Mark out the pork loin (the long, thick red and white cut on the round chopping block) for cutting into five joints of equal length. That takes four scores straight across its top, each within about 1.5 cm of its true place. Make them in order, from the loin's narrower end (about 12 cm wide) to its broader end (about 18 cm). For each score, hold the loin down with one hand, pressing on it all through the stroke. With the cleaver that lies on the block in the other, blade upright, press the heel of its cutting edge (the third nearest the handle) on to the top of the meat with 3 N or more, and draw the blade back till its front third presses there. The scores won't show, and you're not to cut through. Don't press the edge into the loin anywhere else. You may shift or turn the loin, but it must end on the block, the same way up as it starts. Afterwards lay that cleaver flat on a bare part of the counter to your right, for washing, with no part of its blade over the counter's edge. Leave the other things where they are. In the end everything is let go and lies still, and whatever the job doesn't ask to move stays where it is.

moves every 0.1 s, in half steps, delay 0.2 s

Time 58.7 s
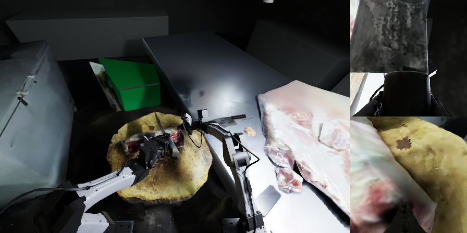C548 R508688403412542522524498597000 L494653363544527586507404526038

R521626468465512478500 L534432586522502488490
R521626468465512478500 L533428582524502488490
R523626467465512478500 L532432585522500488490
R523626467465512478500 L532436587520500489490
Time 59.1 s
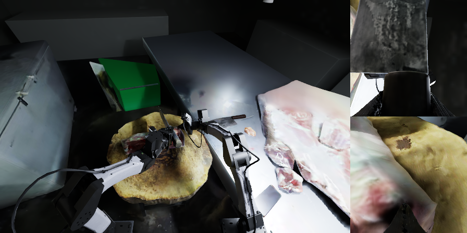C548 R508688403412542522524498597000 L499655375545526586506404526038

R521626468465512478500 L527436576518500489490
R520626466465512478500 L522442561515500492490
R521626468465512478500 L516450547511500495490
R523626467465512478500 L512468530508500498490
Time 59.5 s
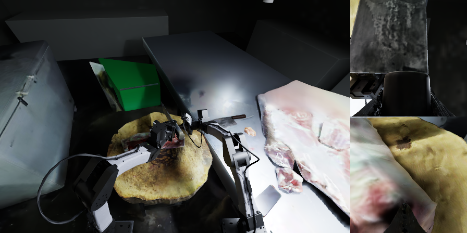C548 R508688403412542522524498597000 L502656386545525586504403525038

R520626466465512478500 L504488516502500501490
R521626468465512478500 L499502504499500502490
R520626466465512478500 L499506502499500504490
R521626468465512478500 L499510502497500505490
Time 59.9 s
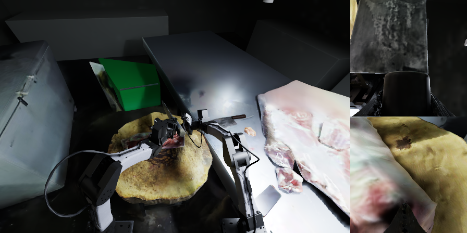C548 R508688403412542522524498597000 L503656389544525586504403525038

R521626468465512478500 L498514500
R521624468465512478500 L496518499497498505490
R521624468465512478500 L496520499497498505490
R521626468465512478500 L495520497495498505490
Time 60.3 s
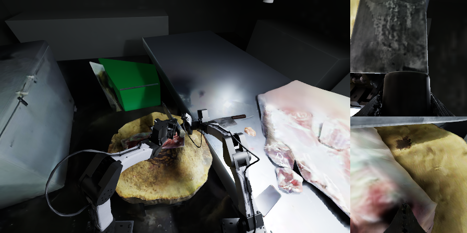C548 R508688403412542522524498597000 L503657389544526586505404527038

R521624468465512478500 L495522497495500505490
R520626466465512478500 L495516497
R520626466465512478500 L496512499
R521626468465512478500 L498508500
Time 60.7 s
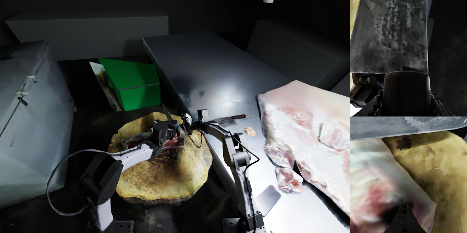C548 R508688403412542522524498597000 L503660388544528585506404529038

R523626467465512478500 L496504501
R522626465465512478500 L496504501
R520626466465512478500 L496504501
R520626466465512478500 L496504501
R522626465464512478500 L496504501
R522626465464512478500 L496504501
R520626466464512478500 L502494501511498501490
R520624466464512478500 L507486502522498498490
R522626465464512478500 L508496500525496500490
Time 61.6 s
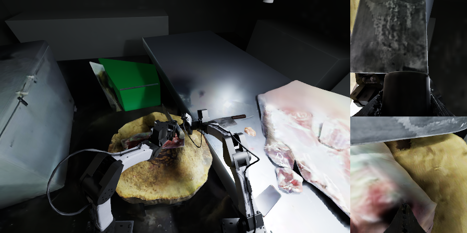C548 R508688403412542523524498597000 L503661388545529585506405529038

R520626466464512478500 L509500502527494501490
R522624465464512478500 L509504502523494502490
R522626465464512478500 L510506499521494503490
R520624466464512478500 L507520494512498505490
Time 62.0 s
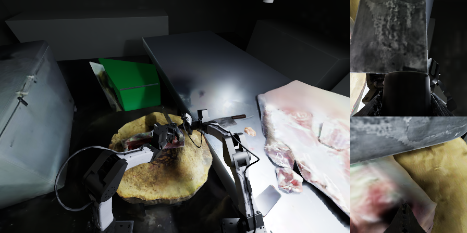C548 R508688403412542523524498597000 L502668387543528586509404526038

R520624466465512478500 L503540489498498509490
R520624466464512478500 L501550487492500510490
R522624465464512478500 L506574474481504515490
R522624465464512478500 L512598460473508517490
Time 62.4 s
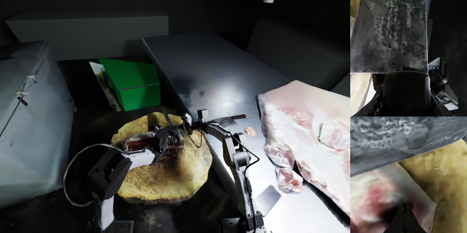C548 R508688403412542523524498597000 L503670387543526587510403524038

R520626466464512478500 L513610453468510519490
R520624466464512478500 L516606442468510519490
R520624466464512478500 L518602432466510519490
R520624466464512478500 L518596417463508518490
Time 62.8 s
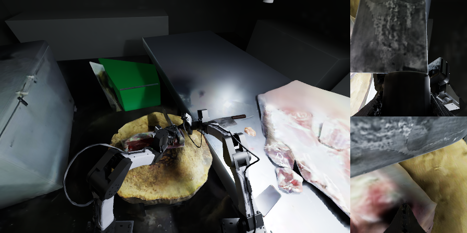C548 R508688403412542523524498597000 L503670387543525587510403524038

R520624466465512478500 L519588404461506516490
R520626466464512478500 L520590392457506517490
R522626465464512478500 L517596388455506520490
R522626465464512478500 L511598390455504520490
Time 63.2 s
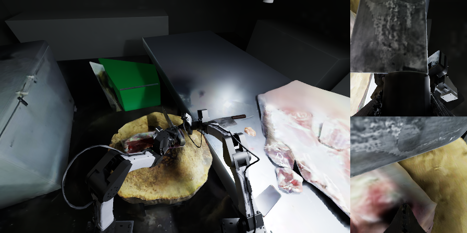C548 R508688403412542523524498597000 L505669382543524587509403523038

R520624466464512478500 L505598391456500522490
R520624466464512478500 L505596389458498521490
R520624466464512478500 L503596390458498523490
R520624466464512478500 L502596388458498523490
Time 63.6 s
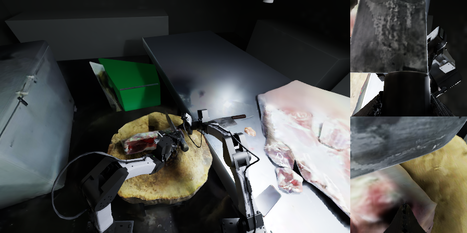C548 R508688403412542523524498597000 L509667372544525586510403524038

R520624466464512478500 L499596391458498523490
R522624465464512478500 L499596391458498523490
R520624466465512478500 L497596391460498522490
R520624466465512478500 L496596394460498522490
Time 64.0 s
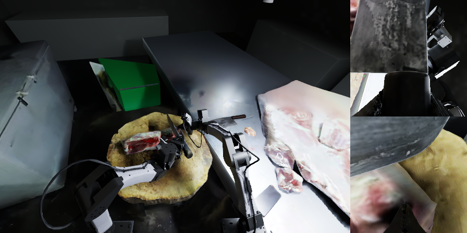C548 R508688403412542523524498597000 L513665361544526586511403524038

R520624466464512478500 L492596397460498522490
R520624466464512478500 L490596405460498521490
R522626465464512478500 L486596411462496520490
R520624466464512478500 L484562436471492516490
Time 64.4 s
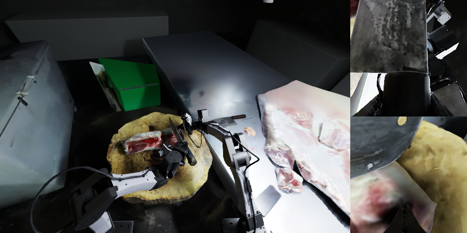C548 R508688403412542523524498597000 L517663351545527585511404525038

R520626466464512478500 L483526459482488509490
R520626466464512478500 L481486482490486502490
R520624466465512478500 L482448501501484496490
R520624466464512478500 L482428517505488497490
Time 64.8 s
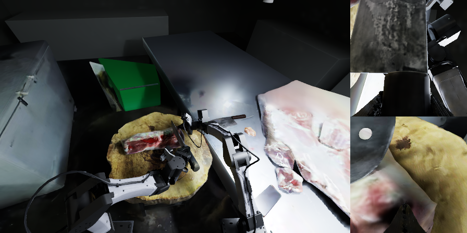C548 R508688403412542523524498597000 L519663346546528584511404526038

R522624465464512478500 L483410531512492497490
R520624466464512478500 L478396545515492494490
R520624466465512478500 L473382556517494494490
R520626466464512478500 L476392545517496494490
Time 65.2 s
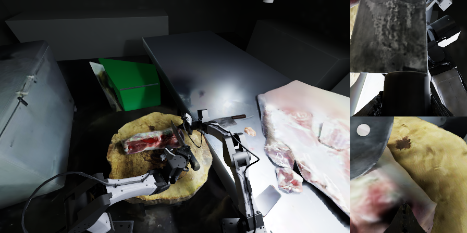C548 R508688403412542523524498597000 L518660349545529585511404527038

R520624466464512478500 L485404529515498494490
R520624466465512478500 L493418512513500495490
R520624466464512478500 L496426507511500495490
R520624466464512478500 L499426504511500495490
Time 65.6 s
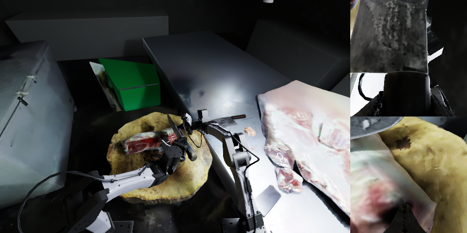C548 R508688403412542523524498597000 L514655356542526587509403524038

R520624466464512478500 L497428505511500495490
R520624466464512478500 L497428505511498495490
R520624466464512478500 L497430503511498495490
R522624465464512478500 L497430503511498495490
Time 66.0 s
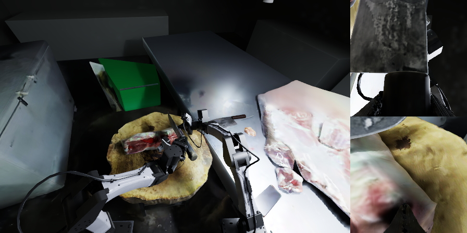C548 R508688403412542523524498597000 L515655356543526586510403524038

R520622464464510478500 L497430503511498495490
R519618462464510480500 L497430503511498493490
R514610457465506482500 L497430503511498493490
R509582463472504487500 L497430503511498493490
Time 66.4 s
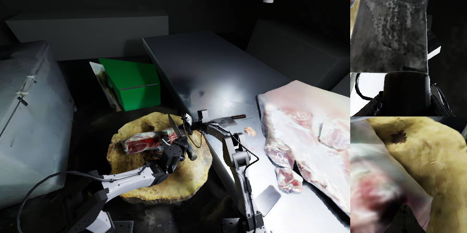C548 R510694403415547524528500596000 L515655356543526586510403524038

R504554468479502491500 L497430503511498493490
R503544470483502492500 L497430503511498493490
R501542473483502492500 L494434501511498493490
R501542473483502492500 L494446500509498494490
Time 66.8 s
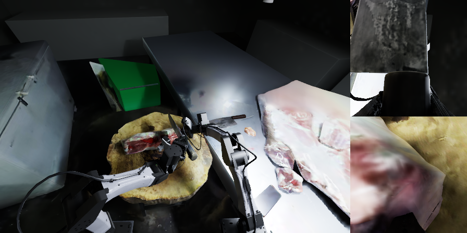C548 R511699402417550522529505596000 L515653356544525586510403523038

R502540475483502492500 L494468501505498497490
R502540475485502491500 L496492501
R502540475485502491500 L497506503
R502538475485502491500 L496506501
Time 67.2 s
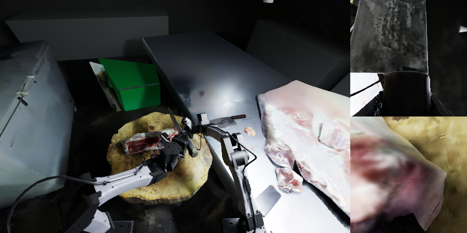C548 R511699402417551522529506596000 L515645356545520587506402519038

R502538475486502493500 L496506501
R502538477486502493500 L497506503
R502538477486502493500 L496506501
R502538477486502493500 L498506500
R500538477486502493500 L498506500
R500538477486502493500 L498506500
R500536477486502493500 L498506500
R500534477486502493500 L498506500
R500534477486502493500 L498506500
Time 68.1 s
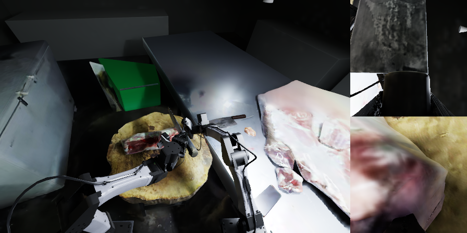C548 R511700401417552522529506595000 L515645356544520587507402519038

R500532477488502493500 L498506500
R501532479488502495500 L499504502
R499530480488500495500 L498504500
R497526480488500495500 L498504500
R497526480488500495500
R497524482489500497500
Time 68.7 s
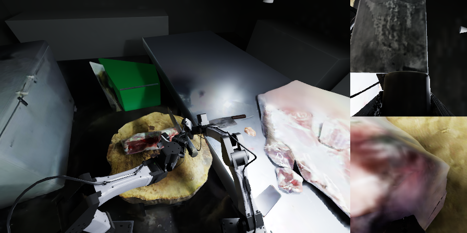C548 R511701401418552522529507595000 L515646356544520587507402519038

R497524482491500496500
R497524482491500496500
R501512487493500496500 L507522513497502503490
R504500493495500497500 L514540523495506505490
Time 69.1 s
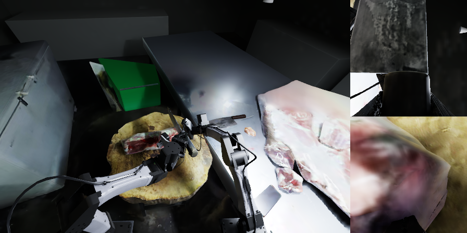C548 R511701401418552522529507595000 L514645356544520588507402519038

R508470498500498500500 L509532543498508500490
R508440506505496503500 L505524561499508496490
R509422512508494506500 L507510560502510493490
R509396510515492509500 L509490562507510488490
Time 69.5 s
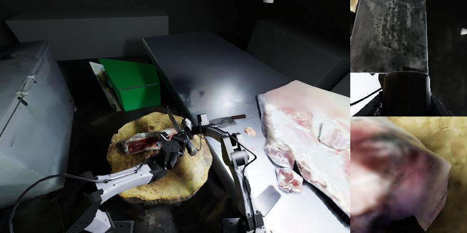C548 R512701400418553521529508595000 L512649361543523588509403521038

R505378505518490512500 L512474563510512483490
R504376499518490514500 L515470560512514482490
R504356499523488517500 L510474570512514482490
R501342498525486518500 L505478577513514484490
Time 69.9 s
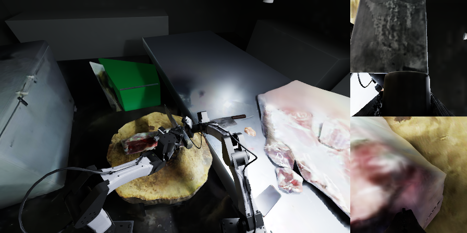C548 R512696401417552519527508596000 L509648371542522588506402521038

R501360498522488515500 L511484559509514487490
R492372494520490513500 L507486560509512487490
R487388489518490512500 L506484564511512487490
R476416486513494509500 L511486559509512487490
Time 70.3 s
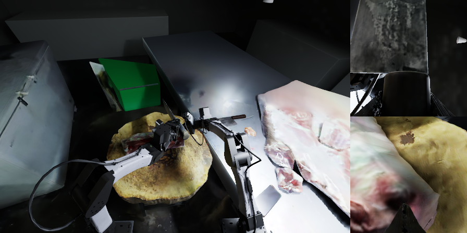C548 R511684401413545519522503597000 L505647382542519589503402520038

R470432487510498506500 L509492551508512490490
R464442489511500503500 L510522524499510496490
R463450491513504503500 L516550504492512502490
R475482498509506502500 L519572493487512505490
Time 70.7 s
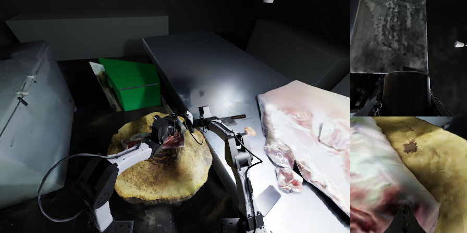C548 R507682400412544516520504598000 L502647390541518589501402520038

R489510507506508499500 L515596488482512509490
R500512515506508499500 L515600486480512509490
R503522514506508499500 L513596486482512509490
R502538510501506498500 L515584488483512506490
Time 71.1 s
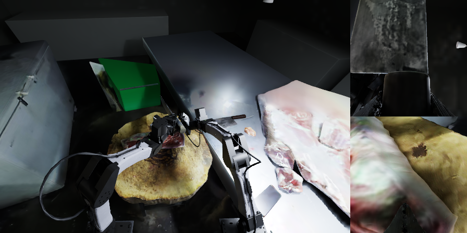C548 R503683398411544516519504598000 L502650390542521589503402522038

R502540508501506498500 L514570490487510505490
R500534508501506498500 L515560492490510502490
R505552503494506493500 L515556492490510502490
R510568498489508488500 L515556492490510502490
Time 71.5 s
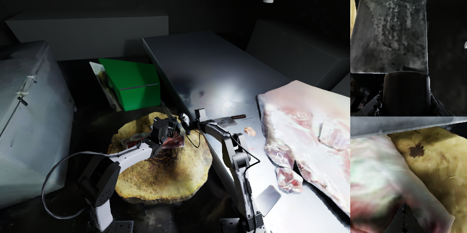C548 R503685398411542517520502598000 L502653389542525587505403525038

R509566496487508489500 L515556492490510502490
R513578493484510487500 L515556492490510502490
R514588490481510484500 L515556492490510502490
R516596490479510483500 L513550493492508502490
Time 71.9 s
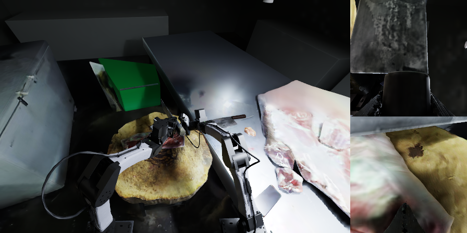C548 R503685399411542518520501598000 L502654389542525587505403525038

R517596487477510483500 L509536494496506501490
R517600485477510483500 L506510499
R519606485475510482500 L502486501505500495490
R520612482474512480500 L503476503507500494490
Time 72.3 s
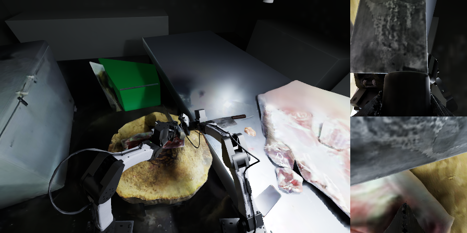C548 R503685399411542518520501598000 L504663387545532583509405531038

R522616482472512480500 L503476503507500494490
R522620480472512478500 L503476503507500494490
R524624480469512477500 L503476503507500494490
R524624480470512479500 L501476504507500494490
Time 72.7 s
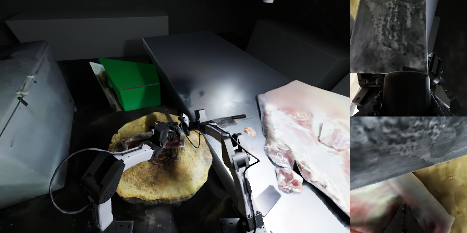C548 R503686399411542518520501598000 L504663387545532583509405531038

R524624480470512479500 L501478504507498494490
R524622480470512479500 L501478504507498494490
R524624480470512479500 L501478504507498494490
R524622480470512479500 L501478504507498494490
R524622480470512479500 L501478504507498494490
R524622480470512479500 L501478504505498495490
R524622480470512479500 L499480504505498497490
R524622480470512479500 L499480504505498497490
R524622480470512479500 L500470506521494493490
R524624480470512479500 L502460510534492487490
R524622480470512479500 L501486506533490492490
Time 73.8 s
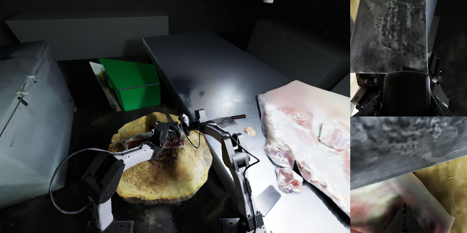C548 R503686399411542518520501598000 L504663387546531584508405530038

R524622480470512479500 L502518501526492497490
R524622480470512479500 L502556493508496506490
R524622480470512479500 L499582490491498513490
R524622480470512479500 L498574490487498514490
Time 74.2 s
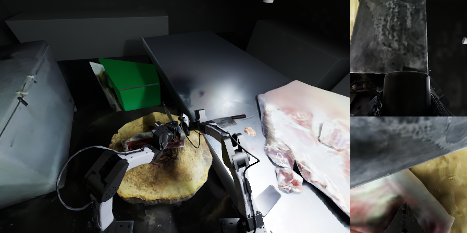C548 R503686399411542518520501598000 L504664388544520587505402520038

R524622480470512479500 L503574479481502513490
R524622480472512478500 L508584467475508515490
R524622480470512479500 L510594460471510516490
R524622480470512479500 L511594448467510517490
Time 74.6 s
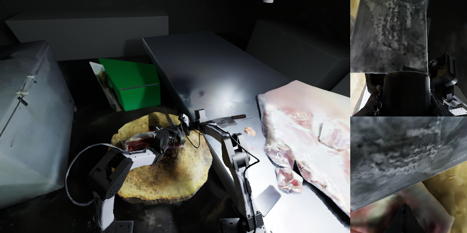C548 R503686399411542518520501598000 L504670387544524587507403523038

R524622480470512479500 L512594435465508515490
R524622480470512479500 L514582424467506515490
R524622480470512479500 L515570412466506513490
R524622480470512479500 L514578401460504514490
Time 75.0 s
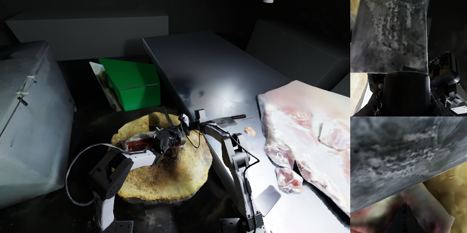C548 R503686399411542518520501598000 L505670385544524587507403523038

R524622480470512479500 L509588399456504515490
R522622480470512479500 L505598398455500518490
R524622480470512479500 L499604397454498522490
R524622480472512478500 L498604395454498522490
